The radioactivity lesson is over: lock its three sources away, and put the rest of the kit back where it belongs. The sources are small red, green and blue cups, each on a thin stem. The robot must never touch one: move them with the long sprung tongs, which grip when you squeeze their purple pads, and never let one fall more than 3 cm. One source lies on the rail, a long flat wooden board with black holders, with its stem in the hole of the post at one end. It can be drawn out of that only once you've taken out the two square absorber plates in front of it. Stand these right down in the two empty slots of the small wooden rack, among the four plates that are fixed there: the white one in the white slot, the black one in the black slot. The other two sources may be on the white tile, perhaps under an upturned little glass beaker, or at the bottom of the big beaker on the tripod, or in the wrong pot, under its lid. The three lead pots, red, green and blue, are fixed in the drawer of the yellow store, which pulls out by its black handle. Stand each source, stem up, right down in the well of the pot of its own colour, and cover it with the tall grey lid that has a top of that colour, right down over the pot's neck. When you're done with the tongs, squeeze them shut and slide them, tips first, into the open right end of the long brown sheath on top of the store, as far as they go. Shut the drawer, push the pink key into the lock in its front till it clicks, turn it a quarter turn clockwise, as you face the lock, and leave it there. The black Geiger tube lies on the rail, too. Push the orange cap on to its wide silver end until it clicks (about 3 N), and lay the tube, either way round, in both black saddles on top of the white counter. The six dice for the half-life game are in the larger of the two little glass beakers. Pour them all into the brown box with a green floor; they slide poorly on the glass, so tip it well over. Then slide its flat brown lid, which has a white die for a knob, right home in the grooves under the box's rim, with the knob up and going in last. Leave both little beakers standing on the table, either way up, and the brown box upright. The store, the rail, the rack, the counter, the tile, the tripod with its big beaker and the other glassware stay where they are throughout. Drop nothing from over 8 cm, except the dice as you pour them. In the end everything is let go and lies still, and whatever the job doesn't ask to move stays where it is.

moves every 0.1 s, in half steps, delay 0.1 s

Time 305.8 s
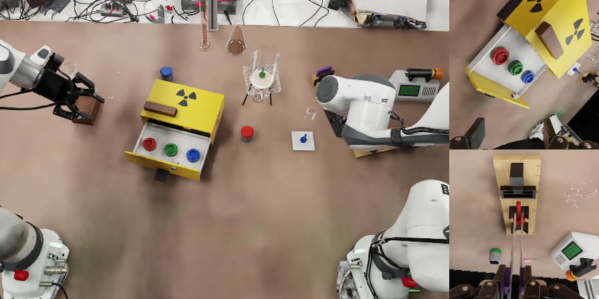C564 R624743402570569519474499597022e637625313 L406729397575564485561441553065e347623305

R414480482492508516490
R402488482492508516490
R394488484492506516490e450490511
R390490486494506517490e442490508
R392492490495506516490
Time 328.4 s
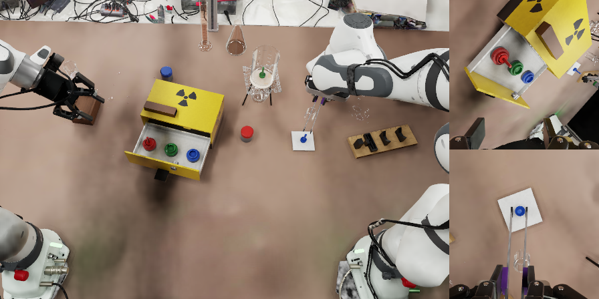C564 R579750422500600502406499534028e611625321 L406729397575564485561441553065e347623305

hold
R496508500501492498500
R494516501501486498500
R493524503503484499500
R494532506503482499500
R498540506503486499500
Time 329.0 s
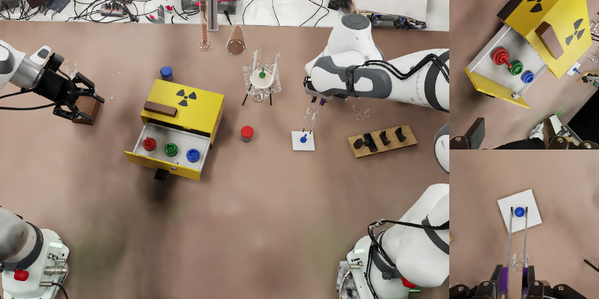C564 R578750421500600503405499531028e611625321 L406729397575564485561441553065e347623305

R500546507501490498500
R499546509501494498500
R496546509
R493542510
R492540509
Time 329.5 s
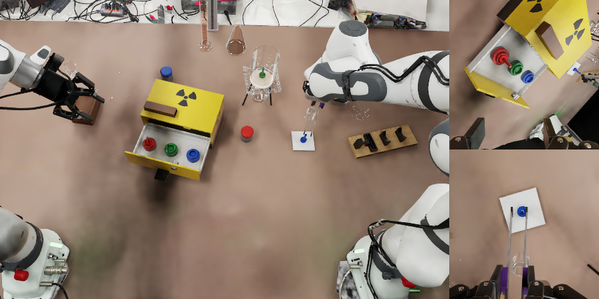C564 R578754421501600504404500527028e609626322 L406729397575564485561441553065e347623305

R493540507
R493540507
R493534507
R493528507
R493524507
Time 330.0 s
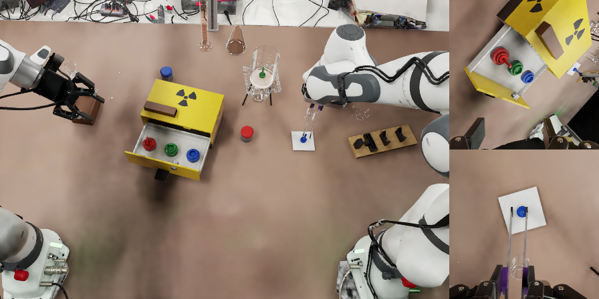C564 R578758421502600504404501527028e606627324 L406729397575564485561441553065e347623305

R493522507
R495520508
R497520508
R500514507
R503508507
